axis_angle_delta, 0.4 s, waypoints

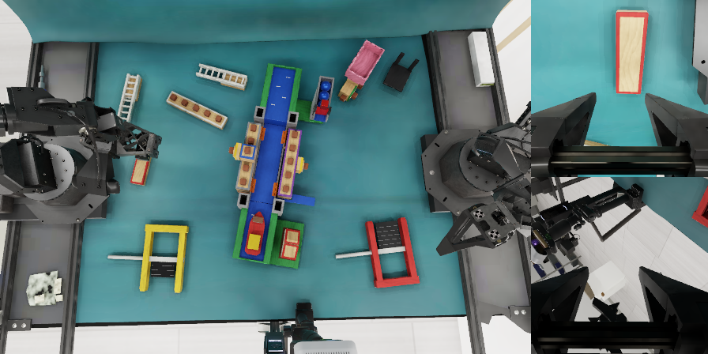R -167 -284 261, -43 68 -60, 6 -64 -77, 49. L 57 293 71, 2 -5 -100, 18 98 -5, 47. Camera -164 7 800, 21 0 -98, -2 -100 0

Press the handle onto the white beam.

right position: -0.1 0.0 0.1; rotation: 0.25 0.97 -0.02 0.3; gripper: 4.9
left position: -0.4 0.8 -0.9; rotation: 0.91 0.37 -0.19 2.8; gripper: 5.0
